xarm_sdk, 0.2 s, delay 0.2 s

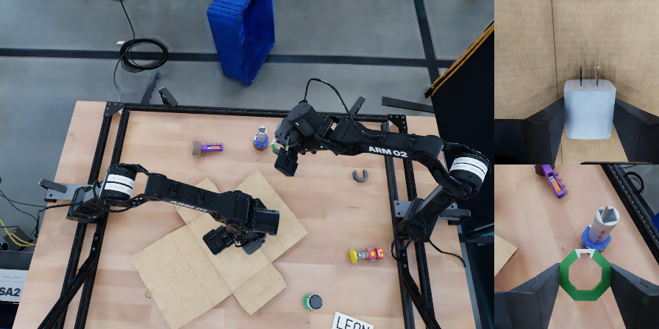R 211 -74 105, 27 55 -79, 93 -36 6, 44. L -30 38 17, 0 0 -100, -64 77 1, 39. Camera -224 7 992, 38 1 -92, 5 -100 1
right.set_servo_cartesian([210.5, -74.3, 105.1, 175.4, -37.6, 71.9])
right.set_gripper_position(464)
left.set_servo_cartesian([-30.4, 38.4, 16.9, 179.7, 0.0, -140.2])
left.set_gripper_position(418)

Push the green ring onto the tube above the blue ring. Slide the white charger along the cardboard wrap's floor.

right.set_servo_cartesian([237.1, -48.3, 115.5, 173.3, -39.3, 79.7])
right.set_gripper_position(0)
left.set_servo_cartesian([-30.3, 38.3, 16.9, 179.6, 0.0, -140.3])
left.set_gripper_position(0)
